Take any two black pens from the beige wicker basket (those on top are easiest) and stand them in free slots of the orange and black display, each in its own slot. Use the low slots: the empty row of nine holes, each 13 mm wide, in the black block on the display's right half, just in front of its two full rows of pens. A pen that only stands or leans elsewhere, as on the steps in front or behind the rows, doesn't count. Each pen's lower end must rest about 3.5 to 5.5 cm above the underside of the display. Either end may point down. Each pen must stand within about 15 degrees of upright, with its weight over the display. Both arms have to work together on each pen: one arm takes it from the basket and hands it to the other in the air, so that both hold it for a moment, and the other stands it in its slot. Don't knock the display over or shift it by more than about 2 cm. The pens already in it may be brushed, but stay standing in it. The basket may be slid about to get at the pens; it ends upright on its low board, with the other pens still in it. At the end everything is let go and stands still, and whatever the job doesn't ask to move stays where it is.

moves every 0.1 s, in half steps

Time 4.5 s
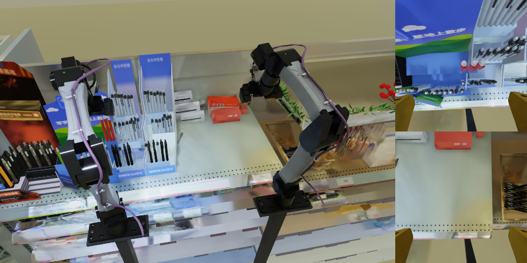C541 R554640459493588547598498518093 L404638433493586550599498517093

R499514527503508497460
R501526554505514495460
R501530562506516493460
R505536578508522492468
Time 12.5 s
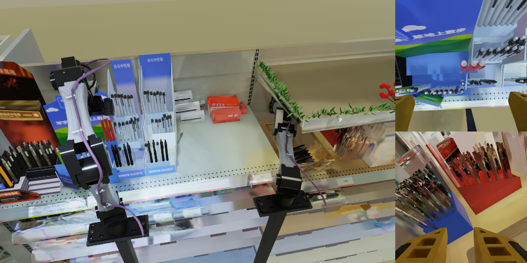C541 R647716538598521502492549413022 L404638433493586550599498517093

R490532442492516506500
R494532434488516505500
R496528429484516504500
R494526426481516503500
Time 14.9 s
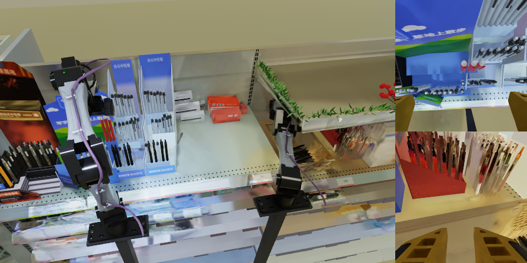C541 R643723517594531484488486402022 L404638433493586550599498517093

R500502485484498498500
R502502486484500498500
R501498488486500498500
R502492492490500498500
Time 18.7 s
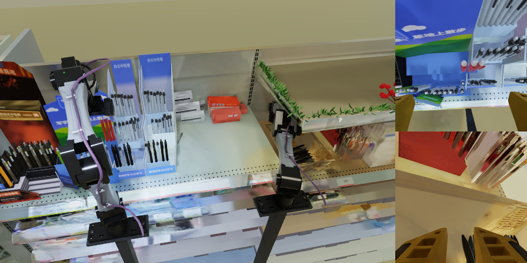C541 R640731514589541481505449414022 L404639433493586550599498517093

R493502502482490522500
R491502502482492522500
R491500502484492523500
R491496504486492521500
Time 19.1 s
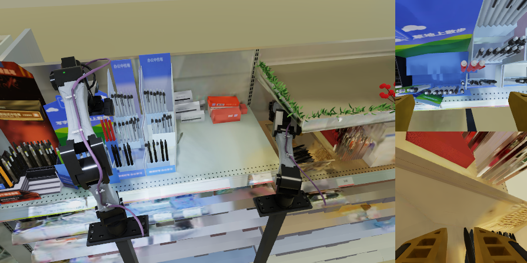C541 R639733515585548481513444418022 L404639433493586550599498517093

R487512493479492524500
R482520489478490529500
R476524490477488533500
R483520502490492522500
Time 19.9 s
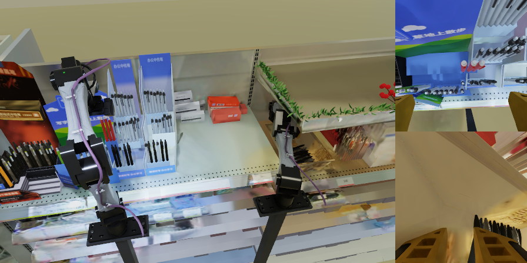C541 R636738515578560482526442423022 L404639433493586550599498517093

R503486569545502493500
R505486576553504495500
R509484579559508497500
R509484577561510497500
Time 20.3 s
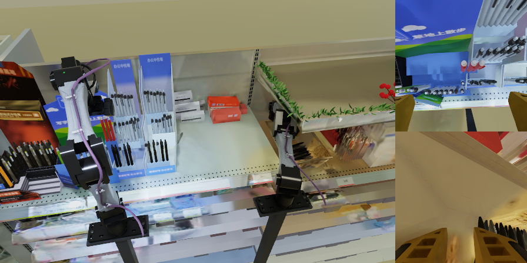C541 R636738521579560489524453415022 L404639433493586550599498517093

R507482576562510499500
R507484578564510502500
R507486578565510504500
R507482576566510509500
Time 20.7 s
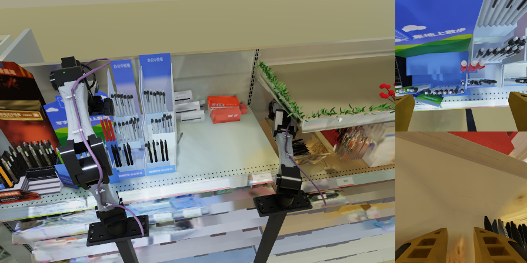C541 R637739527580560498520471407022 L404639433493586550599498517093

R507480576565510511500
R509476579566510515500
R510472583568510517500
R510468583569510520500
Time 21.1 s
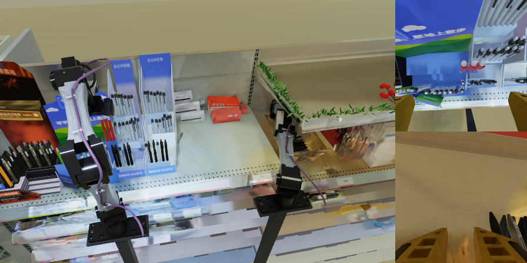C541 R638741533576564507516491402022 L404639433493586550599498517093

R511464585569508520500
R510464575558506515500
R505462559543504509500
R503460528519502499500
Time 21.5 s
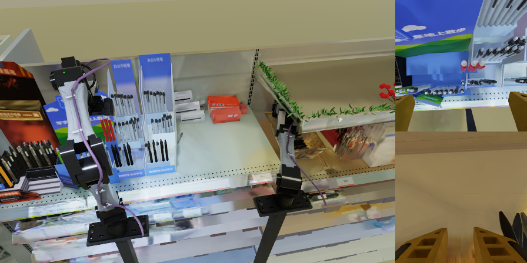C541 R639742537573567514512507401022 L404639433493586550599498517093

R501460504501502490500
R502456484486502482500
R507452465473504475500
R502454461469502477500
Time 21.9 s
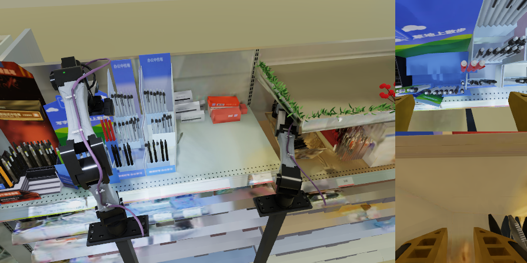C541 R640741533576565508511500401022 L404639433493586550599498517093

R492458465470498482500
R486462474470494486500
R482468473470492488500
R483468471468492490500
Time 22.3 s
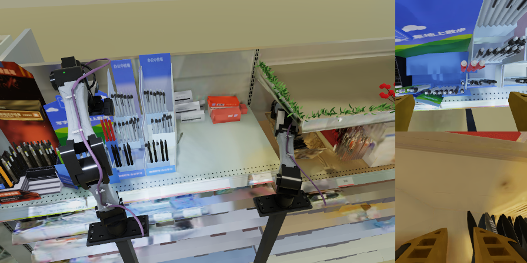C541 R639741528578563500512485402022 L404639433493586550599498517093

R485468471470492490500
R487462478473494491500
R490460483478494490500
R492460490484494492500
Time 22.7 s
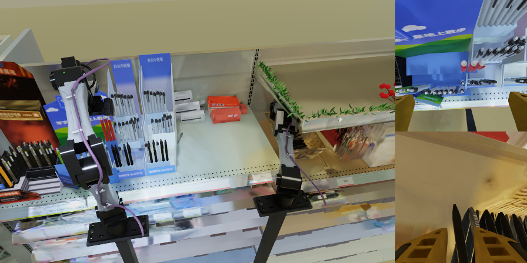C541 R638739524578562494514474404022 L404639433493586550599498517093

R491472487482494491500
R489472485481494493500
R490470489484494492500
R491470494487494493500
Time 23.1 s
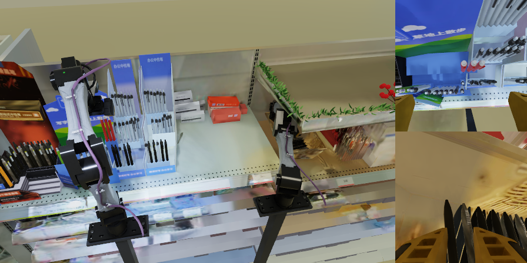C541 R637740522578562491515467407022 L404639433493586550599498517093

R493470496488494491500
R492472498490496491500
R494470499492496492500
R495472503496496493500
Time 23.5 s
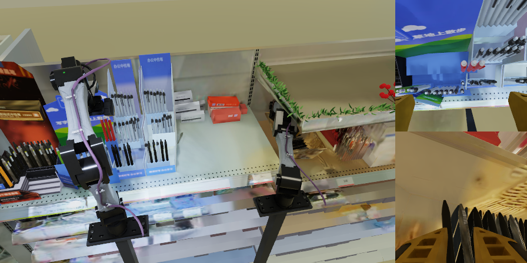C541 R637738522579561490516465408022 L404639433493586550599498517093

R494482499494496492500
R494482500496496493500
R497476505498496491500
R496472509500496492500
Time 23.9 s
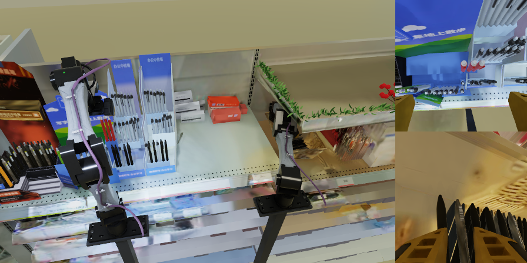C541 R636740520578561488516462409022 L404639433493586550599498517093

R497466514502496492500
R497466514502496492500
R497466514502496492500
R497466514502496492500
R497466514502496492500
R497468514502496492500
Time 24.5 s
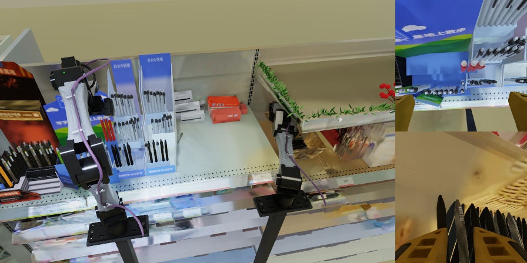C541 R636740520579560488516461409022 L404639433493586550599498517093

R497468514504498493500
R499470512503498495500
R501472511505500495500
R501472511
R501472511
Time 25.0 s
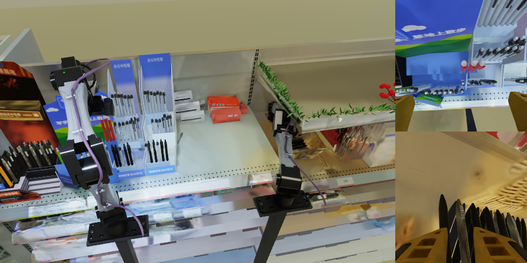C541 R636739520580559489516461409022 L404639433493586550599498517093

R502474509
R502478507
R500478506
R501480504
R500478506
R500480506
R500478506
R502482515499492498506
R502484523495484497506
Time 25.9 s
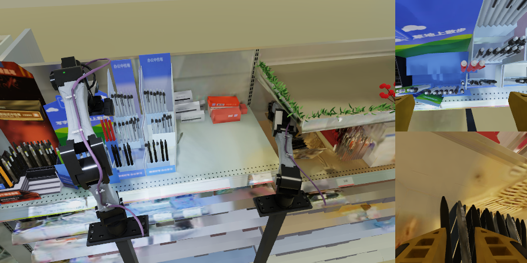C541 R636739521580559490518460410026 L404639433493586550599498517093

R502488533491478496500
R502486540493476496500
R504480540501482496500
R504482534507490498500
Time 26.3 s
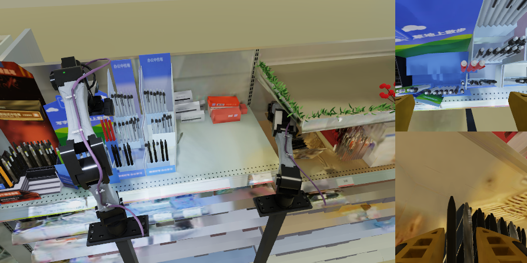C541 R636740523580559493526454415027 L404639433493586550599498517093

R506486524510496501500
R508492518511500505500
R510498517514502510500
R513502516515504514500
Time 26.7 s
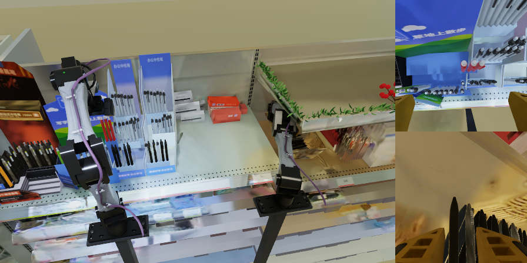C541 R636740523580560494528454416027 L404639433493586550599498517093

R511504515517506515500
R511506515518506517500
R514514512518508519500
R513518507517508521500
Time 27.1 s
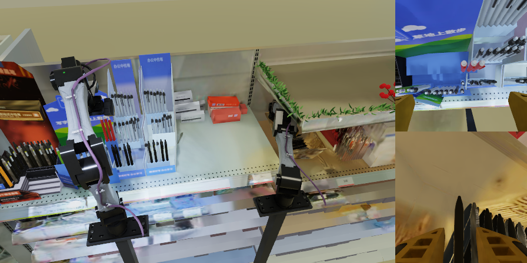C541 R636741524576564495530458414027 L404639433493586550599498517093

R512516509518510519500
R510512511517508515500
R507508512515508512500
R504510507512506509500
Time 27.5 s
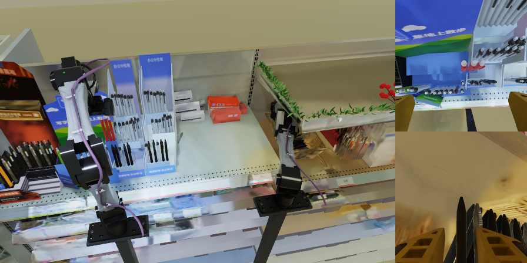C541 R636741525573568496530463412027 L404639433493586550599498517093

R507510506510506509500
R506516500506506508500
R507516498506506508500
R507516498507506506500
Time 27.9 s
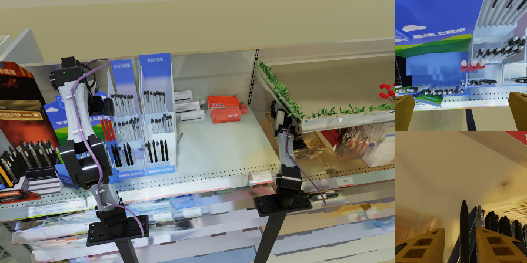C541 R636740526573568498530464412027 L404639433493586550599498517093

R506522493504506507500
R508522494504506507500
R509516498507506506500
R509516498507506506500
R509516498507506506500
R509516498507506506500
R509516498507506506500
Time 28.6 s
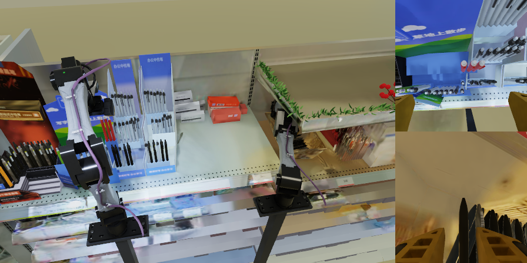C541 R636741526572569497530464412027 L404639433493586550599498517093

R509516498507506506500
R507514498505504505500
R504512499503504503500
R500506502
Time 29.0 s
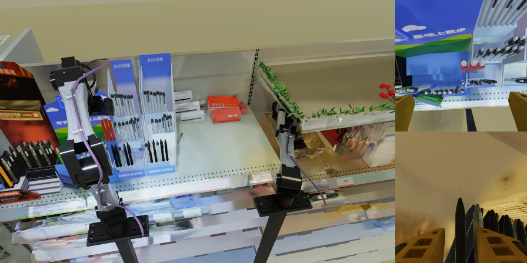C541 R637743524571570496529465411027 L404639433493586550599498517093

R498500508
R498502508
R499504506
R496508501
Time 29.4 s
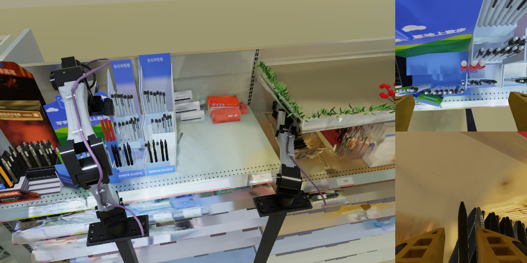C541 R638741526571570497528467410027 L404639433493586550599498517093

R496512499
R496512499
R496512499
R496512499
R496512499
R496514499500500506500
R497516497502500509500
